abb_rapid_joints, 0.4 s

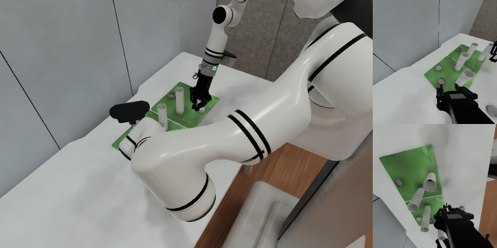R joints 106 91 -36 74 28 19 90, 358 -15 116, 9 34 -94, -98 22 -1, 13. L joints -28 -73 140 78 81 21 -143, 427 217 104, 47 -42 -78, -67 -74 -1, 47. Camera 22 571 747, 37 -57 -73, -84 -54 0
T_ROB_R: MoveAbsJ [106.3,91.1,-35.6,73.8,27.7,19.0,90.1], vmax, fine, tool0;
T_ROB_R: g_MoveTo 13.2;
T_ROB_L: MoveAbsJ [-27.6,-72.9,139.7,77.7,81.3,21.2,-142.9], vmax, fine, tool0;
T_ROB_L: g_MoveTo 46.5;

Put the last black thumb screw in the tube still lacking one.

T_ROB_R: MoveAbsJ [103.5,84.1,-36.1,69.8,27.3,25.9,89.3], vmax, fine, tool0;
T_ROB_R: g_MoveTo 0.0;
T_ROB_L: MoveAbsJ [-26.9,-80.6,132.7,65.6,73.3,28.0,-125.9], vmax, fine, tool0;
T_ROB_L: g_MoveTo 47.4;
